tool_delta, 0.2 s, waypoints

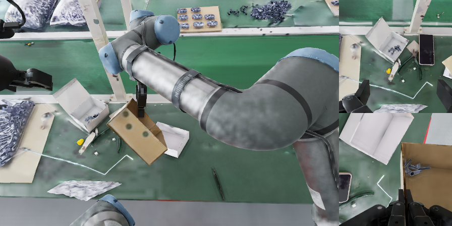R -130 675 462, -8 76 -64, 20 -62 -76, 4. L -359 445 391, 3 89 45, 100 -2 -2, 88. Camera 851, -4 83 56, 100 5 0

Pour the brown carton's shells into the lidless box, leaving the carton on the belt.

R492494497499499500496
